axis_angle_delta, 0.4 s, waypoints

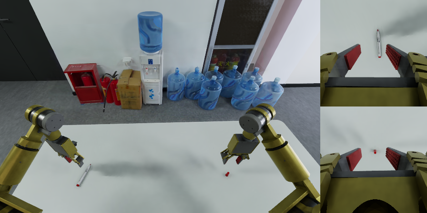R 426 -355 114, 1 0 -100, -1 -100 0, 58. L 428 417 105, 1 -1 -100, -35 -94 0, 59. Base. Camera 60 1 827, 73 -1 -68, 0 -100 0

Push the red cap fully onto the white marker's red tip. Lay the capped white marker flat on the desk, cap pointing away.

right position: -2.1 -0.3 -6.5; rotation: 0.91 -0.41 0.07 0.4; gripper: 6.0
left position: -1.5 -1.9 -7.9; rotation: -0.16 -0.63 0.76 8.9; gripper: 6.0
base: 0.1 0.0 0.0
